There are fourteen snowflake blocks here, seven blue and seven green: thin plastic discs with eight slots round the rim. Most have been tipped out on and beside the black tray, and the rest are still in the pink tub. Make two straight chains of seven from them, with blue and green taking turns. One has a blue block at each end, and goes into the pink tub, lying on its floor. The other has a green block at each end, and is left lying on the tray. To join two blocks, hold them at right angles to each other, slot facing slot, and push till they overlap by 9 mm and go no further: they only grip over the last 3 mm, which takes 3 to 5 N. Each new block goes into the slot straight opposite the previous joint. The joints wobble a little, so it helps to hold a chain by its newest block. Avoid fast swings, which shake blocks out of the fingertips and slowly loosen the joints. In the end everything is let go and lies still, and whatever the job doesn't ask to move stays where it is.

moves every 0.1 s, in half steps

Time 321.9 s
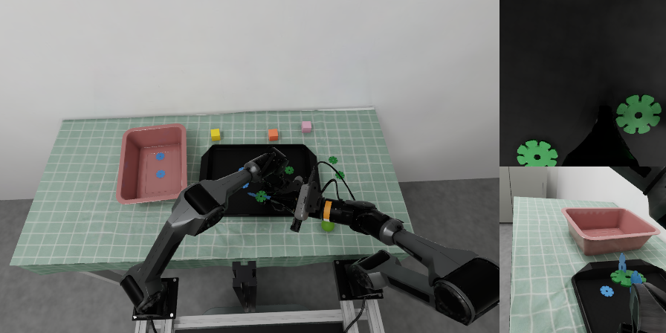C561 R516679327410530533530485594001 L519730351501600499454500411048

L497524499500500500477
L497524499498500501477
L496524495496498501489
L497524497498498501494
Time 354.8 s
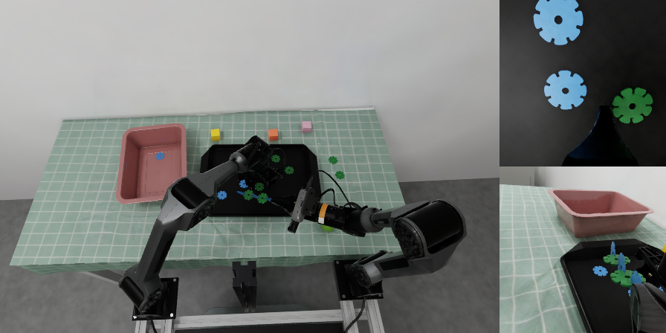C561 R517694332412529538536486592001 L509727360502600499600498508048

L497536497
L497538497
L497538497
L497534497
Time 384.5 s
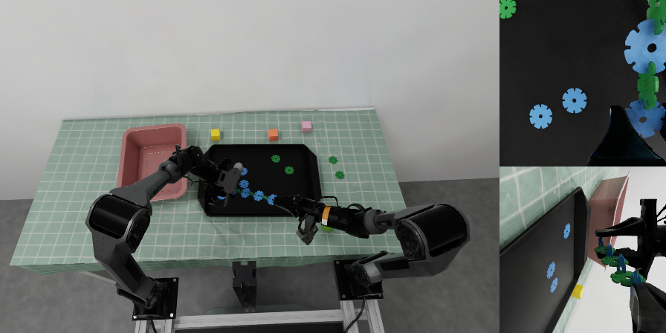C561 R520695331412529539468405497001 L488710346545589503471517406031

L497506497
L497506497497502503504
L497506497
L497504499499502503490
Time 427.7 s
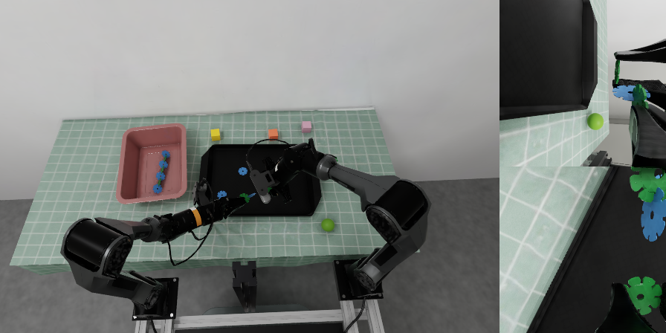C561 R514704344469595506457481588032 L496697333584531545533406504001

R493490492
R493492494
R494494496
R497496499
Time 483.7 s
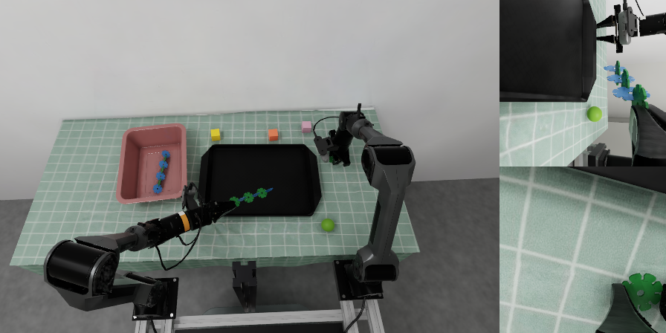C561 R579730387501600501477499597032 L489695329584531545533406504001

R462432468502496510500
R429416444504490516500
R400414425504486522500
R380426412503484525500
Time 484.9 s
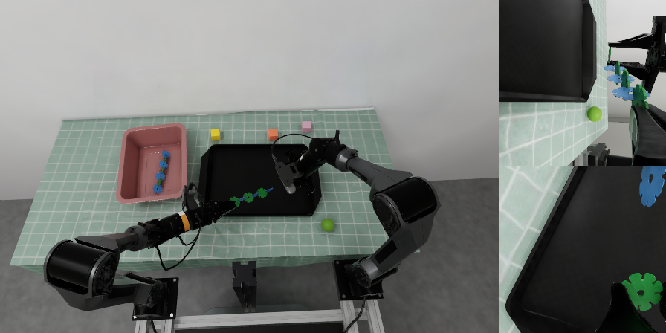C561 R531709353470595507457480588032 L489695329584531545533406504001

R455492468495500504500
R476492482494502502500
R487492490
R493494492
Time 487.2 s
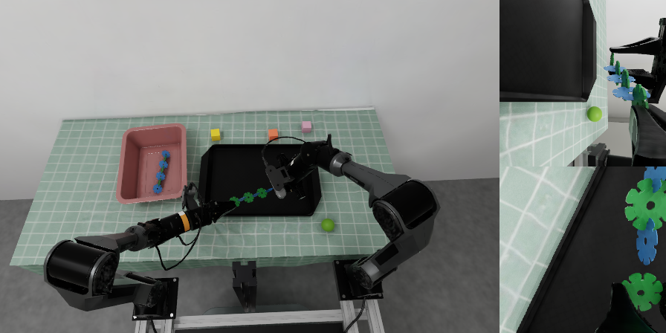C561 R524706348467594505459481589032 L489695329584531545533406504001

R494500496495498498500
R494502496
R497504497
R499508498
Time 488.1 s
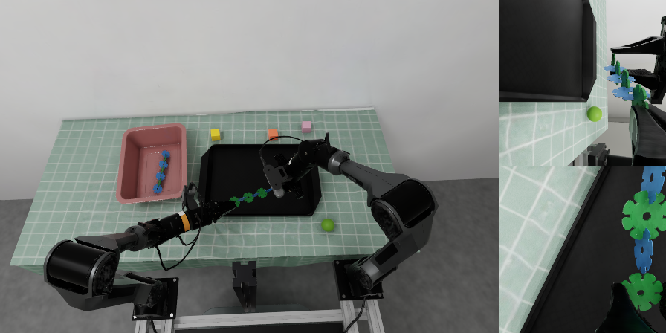C561 R523705348467594503459483589032 L489695329584531545533406504001

R503506501
hold
hold
hold
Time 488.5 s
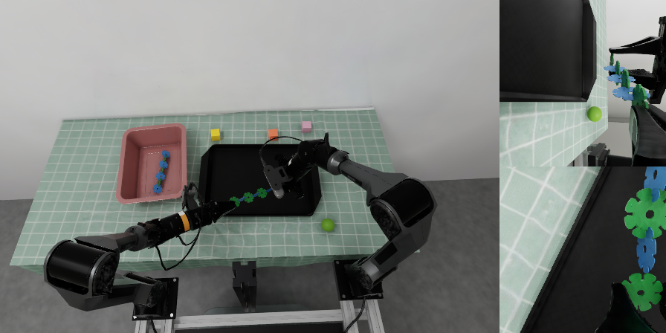C561 R523706348468595502458484589032 L489695329584531545533406504001

hold
R497498499
R494498496
R494498496
R494498496497500499500
R495498498
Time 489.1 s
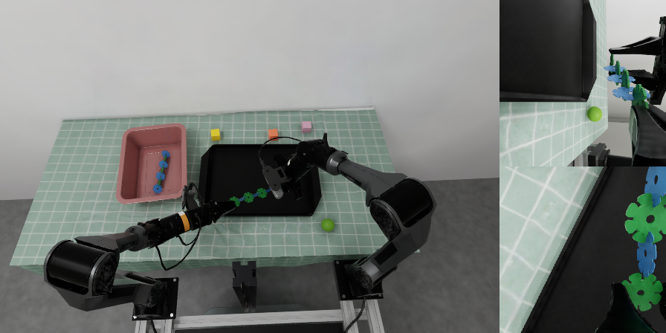C561 R522706347468595502458484589032 L489695329584531545533406504001

R495498498
R497498497
hold
hold
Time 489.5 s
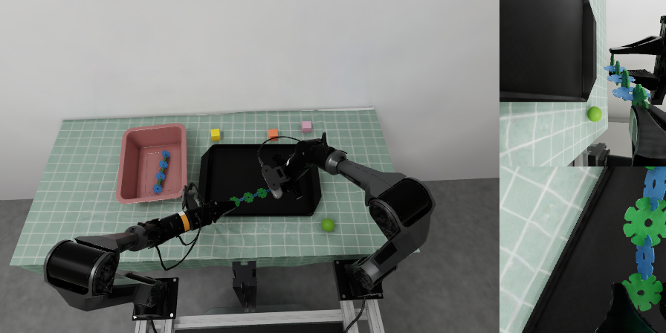C561 R522706347469595501458485589032 L489695329584531545533406504001

hold
hold
hold
R497500499
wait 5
R497498497
R492496497
R490496495
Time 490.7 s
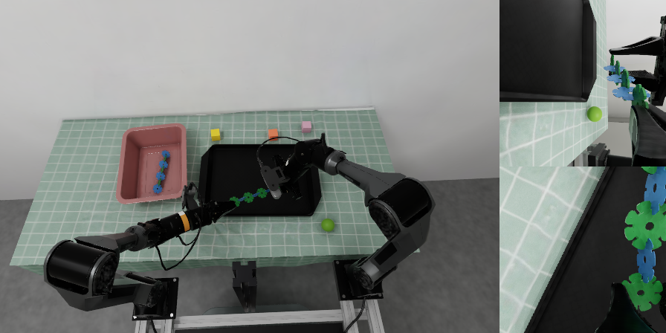C561 R521705347469595502458485589032 L489695329584531545533406504001

R487494494
R486494492
R486496491
R486496492
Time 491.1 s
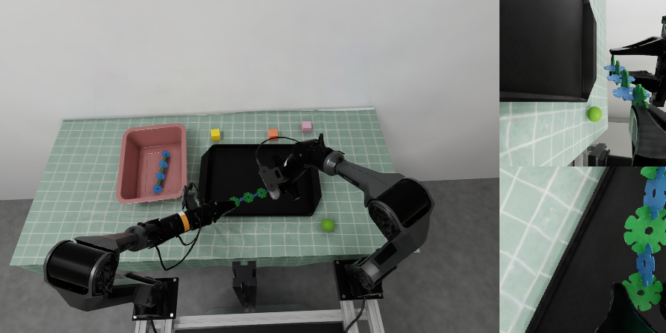C561 R520705346470595502458485590032 L489695329584531545533406504001

R489496494
R489496494
R489496494
R489496494
R489496494
R489496494
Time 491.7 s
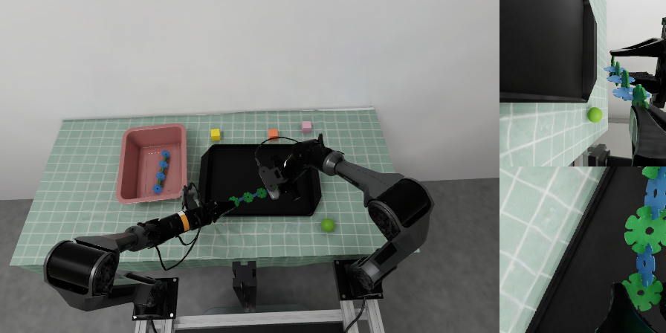C561 R520705346470595502458485590032 L488695330583531546533406505001

R490496495
R491496495
R495496498
R497498499
R497498499501500502517
R497498499499500503517
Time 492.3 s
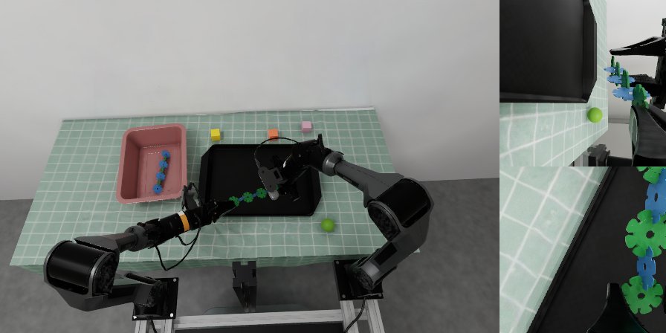C561 R519705345469595501458485589042 L488695330583531546533406505001

R500498500501500502510
R507498506
R512500508
R512500508
R510504509
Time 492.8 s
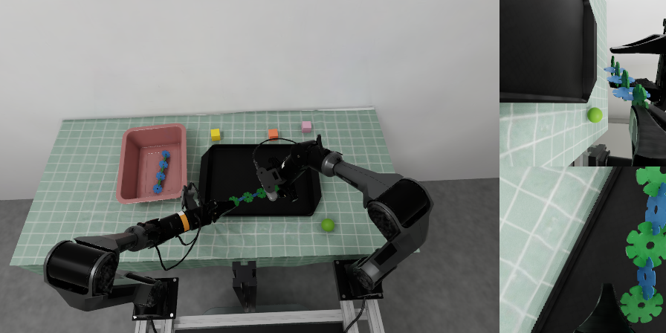C561 R518705345468595501458485589047 L488695330583531546533406505001

R510508509
R509510507
R509512505
R508512503
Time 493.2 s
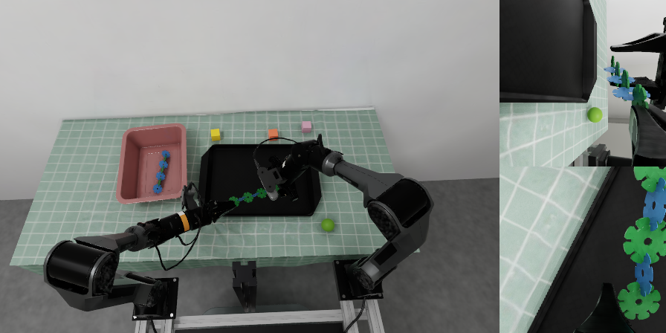C561 R519705345468595501457484589047 L488695330583531545533406505001

R508510503
R507510502
R507510502
R507510502
R505508502
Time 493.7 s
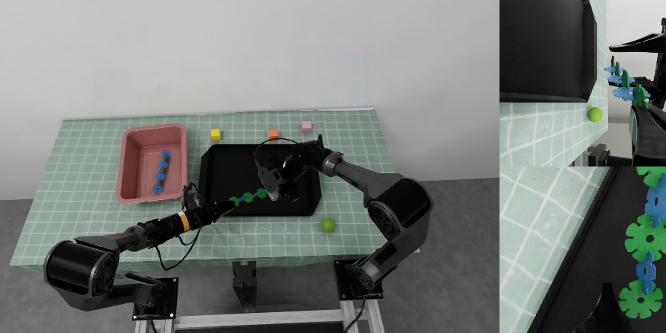C561 R519706345468595501457484589047 L488695330583531545533406505001

R503506501
R503504501
hold
hold
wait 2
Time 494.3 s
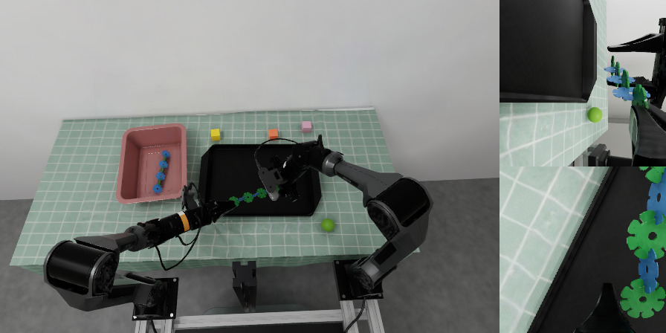C561 R519706346469595501458485589047 L488695330583531545533406505001

R500500500500500500475
R500500500500500500475
R500500500500500500487
R500500500500500500492
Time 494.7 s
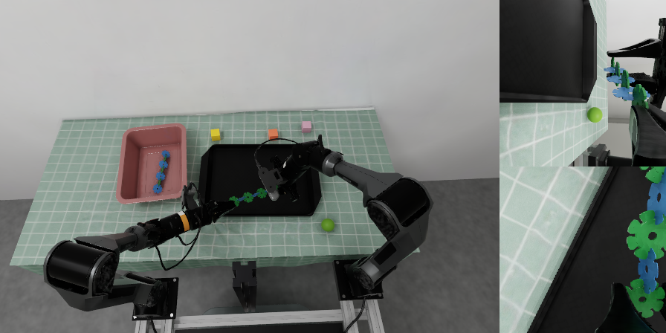C561 R519706346469595501458485589032 L488695330583531545533406505001

R500500500500500500492
R500500500500500500492
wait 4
L500500500500500500517
L500500500500500500517
L500500500500498500511
hold
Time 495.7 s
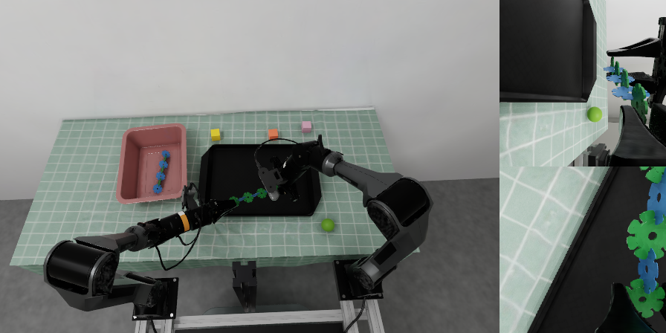C561 R519706346469595501458485589032 L489695329584531545533406504017

hold
hold
R505502502
R510504505
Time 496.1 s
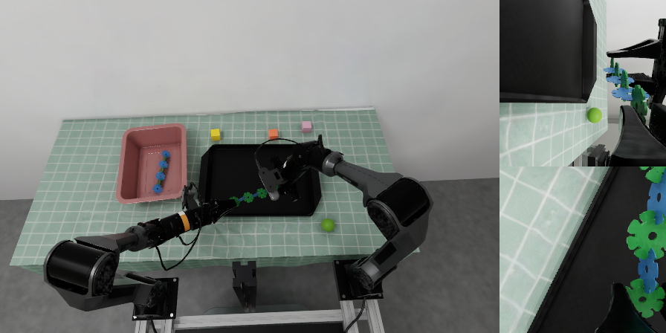C561 R520707346469595501458485589032 L489695330583531546533406505017

R519506510 L483496489
R525508514 L467490481
R523510519503502497490 L471494481
R518514523505502491490 L486500482
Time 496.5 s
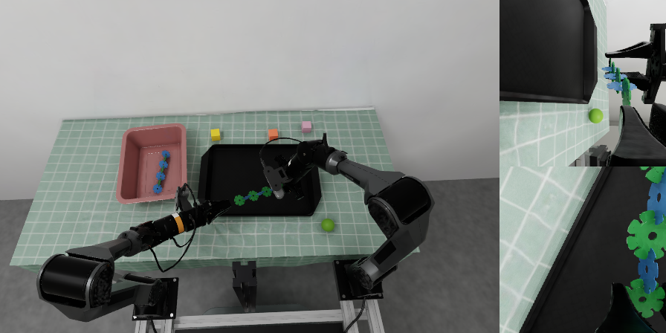C561 R524708348470595502457485589032 L485694328582532547534406504017

R504520537509502486490 L497500488
R496524551514502482490 L499498492
R482522559518502480490 L500498494
R474522560518502480490 L502498493
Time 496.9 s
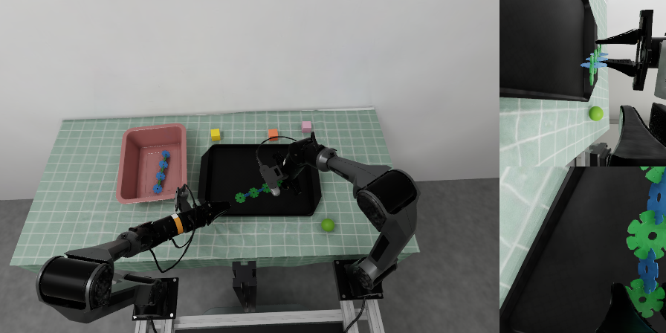C561 R524713355481598508456484588032 L484694328583532546534406504017

R475520551517502483490 L502498495
R476520544516502485490
R482518531513502489490
R485514523512502491490
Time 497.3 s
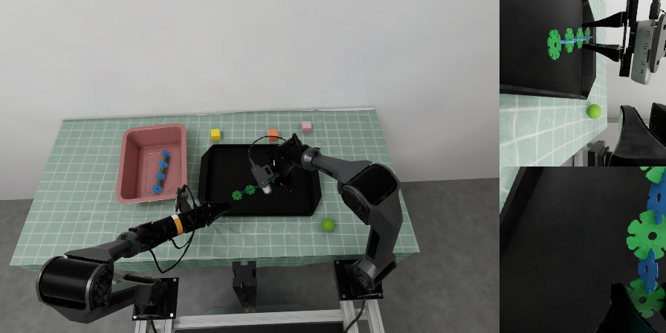C561 R522718361491598515454483587032 L485693327583531546533406505017

R489506515507502497490
R489498511
R490492508
R490490506
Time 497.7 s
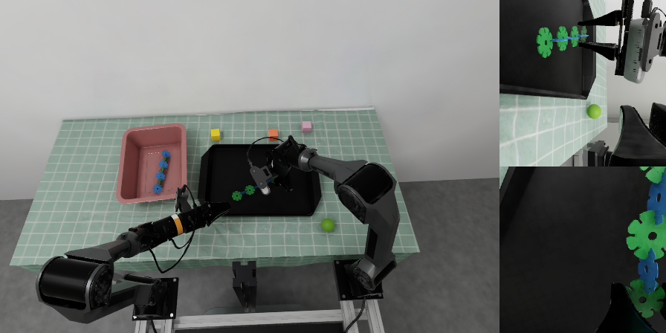C561 R522720362492598516454482587032 L485693327583531546533406505017

R490492506
R491492506
R494496502
hold
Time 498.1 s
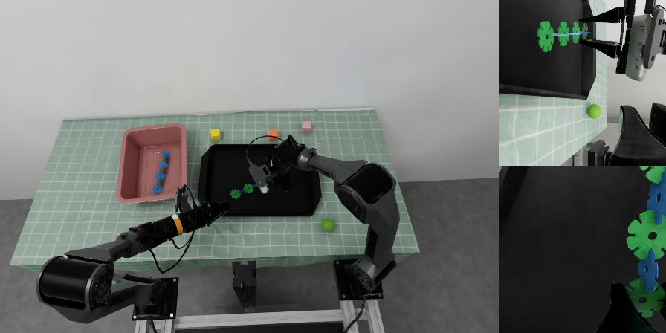C561 R521719363491598517455481587032 L485693327583531546533406505017

hold
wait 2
R500508500
R500518500
R502526499
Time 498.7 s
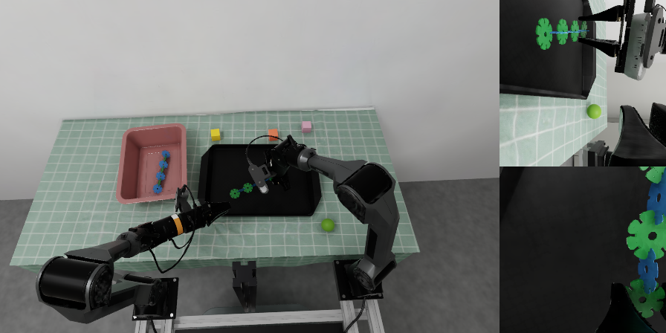C561 R520719363490598518455479587032 L485693327583531546533406505017

R503532497
R506534493
R506534493
R506530493
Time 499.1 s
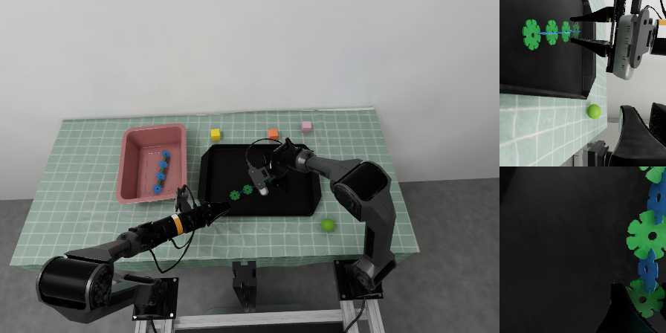C561 R520723363490598519455479587032 L485693327583531546533406505017

R506526493
R506518493
R506512493
R506510493497500497529
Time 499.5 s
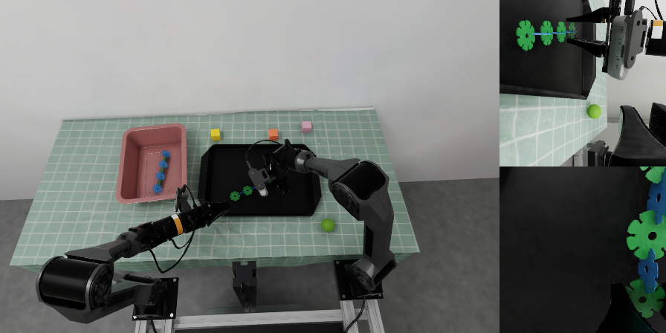C561 R520725363490598519455479587036 L485693327583531546533406505017

R506510493497500497529
R506508493497500499518
R506508493
R506506493
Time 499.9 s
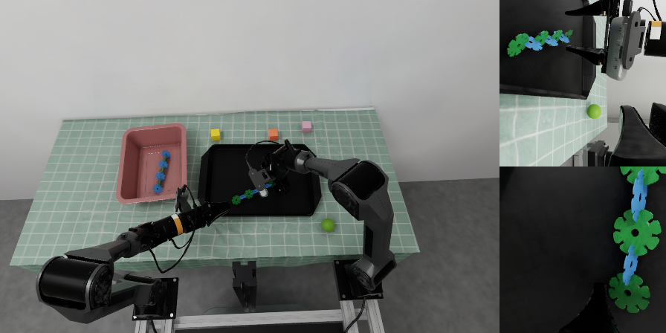C561 R520726363491598518455480587059 L485693327583531546533406505017

R502504495
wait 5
R500488500
R500476500
R500446500
R498418501
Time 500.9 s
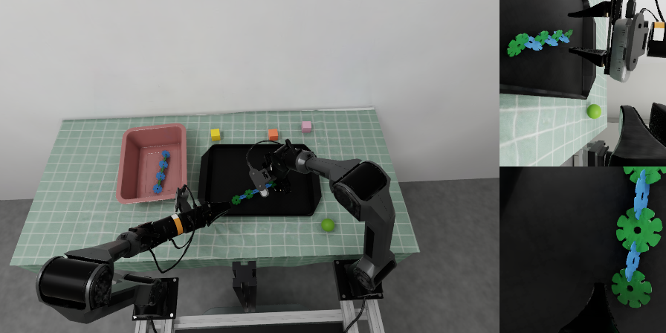C561 R521723362491598518455481587059 L485693327583531546533406505017

R497406503
R498410501
R499430498
R499446498
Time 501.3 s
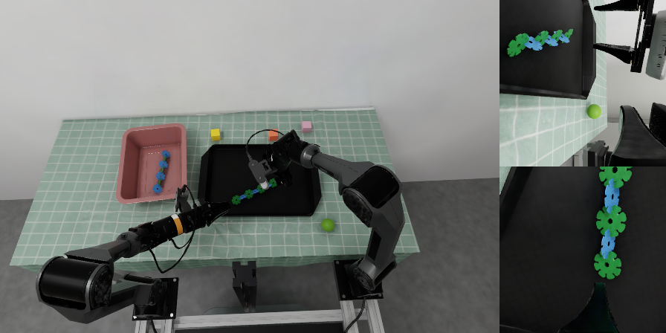C561 R521711363492598518455480587059 L485693327583531546533406505017

R499466498
R498478501
R498484501
R496484501
R496484501
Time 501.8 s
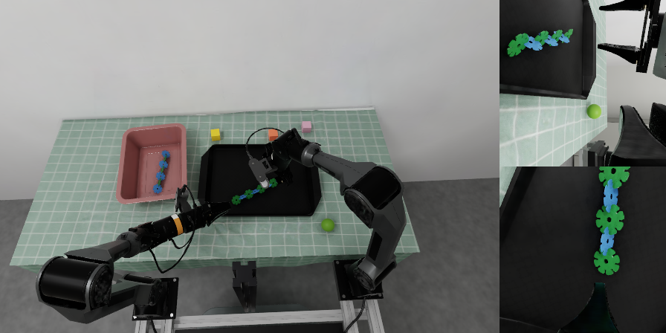C561 R521709363492598517455481587059 L485693327583531546533406505017

R496484501
R498486501
R498492501
hold
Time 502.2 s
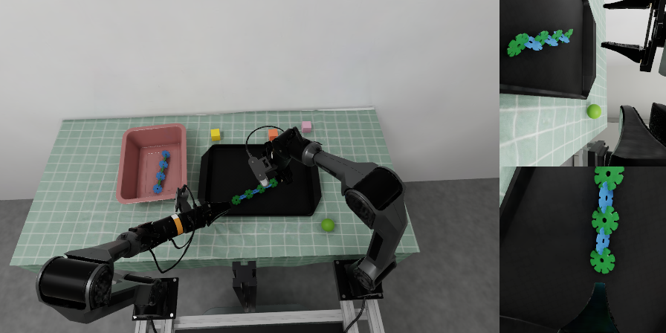C561 R520708363491598518455480587059 L485693327583531546533406505017

hold
hold
hold
hold
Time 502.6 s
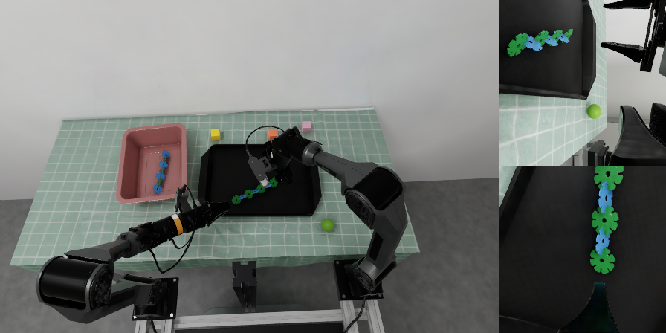C561 R520708363491598518455480587059 L485693327583531546533406505017

hold
hold
hold
hold
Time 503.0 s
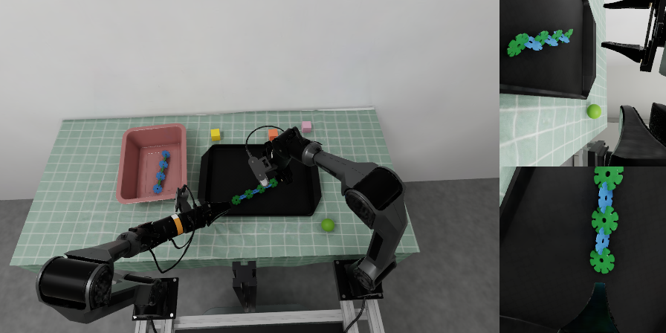C561 R520708363491598518455480587059 L485693327583531546533406505017

hold
hold
hold
hold
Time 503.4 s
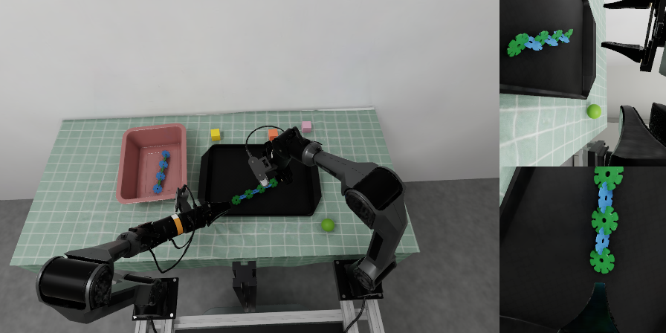C561 R520708363491598518455480587059 L485693327583531546533406505017

done
